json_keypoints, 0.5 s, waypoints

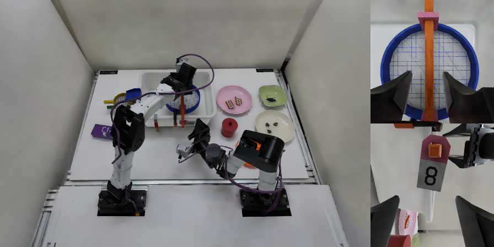R 290 -23 127, 86 51 -5, 5 1 100, 83. L 482 47 166, 77 1 -64, 2 -100 1, 46. Camera -201 36 959, 52 0 -85, -1 -100 0
{"right": {"points": [186.4, -83.4, 133.5, 287.0, -23.2, 75.8, 292.4, -22.1, 179.0]}, "left": {"points": [390.2, 45.9, 243.0, 482.9, 13.8, 166.3, 481.8, 79.6, 165.8]}}

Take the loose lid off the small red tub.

{"right": {"points": [168.7, -104.6, 145.2, 269.3, -45.7, 85.8, 290.9, -76.7, 182.5]}, "left": {"points": [367.8, 98.1, 287.8, 461.2, 65.9, 212.1, 460.0, 131.9, 211.4]}}
